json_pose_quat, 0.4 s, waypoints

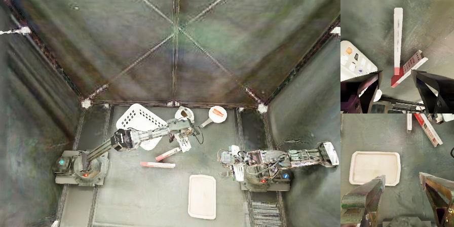R -20 -224 260, -2 61 -79, 100 3 -1, 52. L 116 -3 119, -20 30 -93, -87 -49 3, 51. Camera -224 2 1234, 44 1 -90, 3 -100 0
{"right": {"position": [-0.020, -0.224, 0.260], "rotation": [0.233, -0.661, -0.679, -0.220], "gripper": 0.052}, "left": {"position": [0.116, -0.003, 0.119], "rotation": [0.081, -0.846, 0.500, 0.167], "gripper": 0.051}}

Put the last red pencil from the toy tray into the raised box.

{"done": true}
